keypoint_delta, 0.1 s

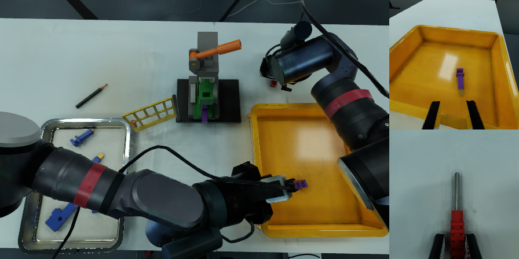R 263 596 371, 12 90 42, 96 0 -27, 25. L 170 496 15, 84 50 21, 24 0 -97, 31. Camera 612, 1 96 29, 100 -1 0

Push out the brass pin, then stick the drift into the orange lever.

R498501494497496510505496507 L500500500501500496499500505
